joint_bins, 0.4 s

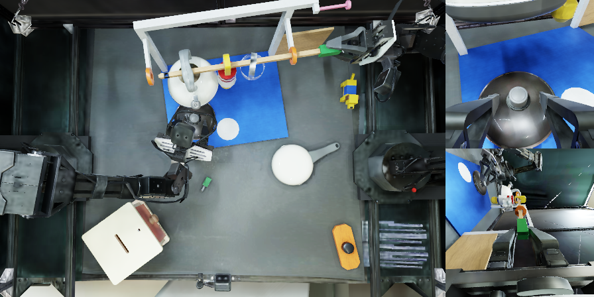R joints -88 6 43 87 93 132, 265 -236 227, -13 99 1, 1 0 100, 20. L joints -8 23 30 76 62 -140, 129 77 41, 83 -22 -50, -26 -97 0, 51. Camera 3 -10 870, 6 1 -100, 0 -100 -1

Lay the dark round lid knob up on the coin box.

128 128 128 128 128 128 30 130 131 127 130 127 126 212
